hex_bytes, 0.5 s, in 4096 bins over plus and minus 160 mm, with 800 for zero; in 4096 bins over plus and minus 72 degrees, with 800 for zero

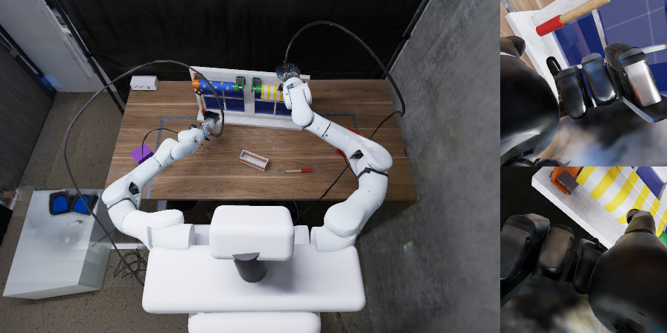R 115 947 880, 4 95 32, -11 32 -94, 52, tips -28 -130 246, -26 -195 247, -5 -142 145, 20 -138 143, 37 -147 131. L -236 1188 858, -50 52 69, 79 -5 61, 31, tips -43 146 231, -43 187 229, -20 155 132, 0 156 130, 15 166 116. Camera 1308, -1 89 46, 100 2 0

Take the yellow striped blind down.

7F880F8F98077FC7FE6D68008008008008008008008008008008008008008008008097ED7FC800800800A4C800800800800800800800800800800800800800800800
